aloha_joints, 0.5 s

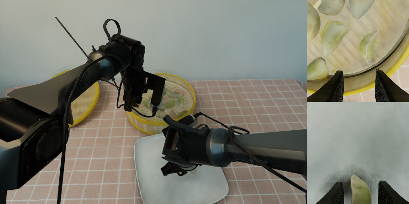R joints 52 116 -70 -30 52 49, 291 -59 29, 30 -23 -93, 34 -88 33, 31. L joints -25 127 -114 5 66 76, 468 94 110, 28 0 -96, -93 24 -27, 28. Camera 39 31 547, 69 2 -72, -1 -100 -3
[-0.428, 2.212, -1.983, 0.088, 1.156, 1.326, 0.28, 0.908, 2.028, -1.230, -0.517, 0.906, 0.850, 0.31]

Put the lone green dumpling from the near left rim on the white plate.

[-0.436, 2.226, -1.998, 0.085, 1.183, 1.326, 0.28, 0.910, 2.014, -1.224, -0.522, 0.896, 0.854, 0.32]
